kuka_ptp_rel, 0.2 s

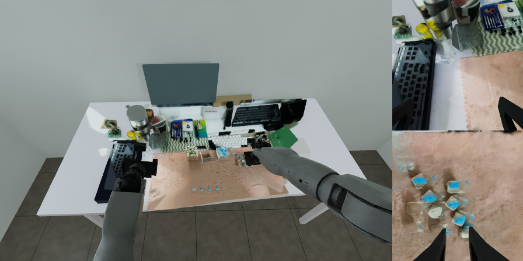R joints -47 -24 79 40 -83 -34 -13, 703 -227 39, 34 4 -94, 10 -99 0, 24. L joints -6 8 1 -98 0 41 0, 593 294 218, 77 10 -63, 0 -99 -15, 89. Torso joints -100. Base. Camera 158 61 943, 64 0 -77, 0 -100 0

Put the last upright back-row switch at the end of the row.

R: PTP_REL {A1 -0.08, A2 0.01, A3 0.00, A4 0.00, A5 0.00, A6 0.00, A7 0.00}
R: GRIP(23.5)
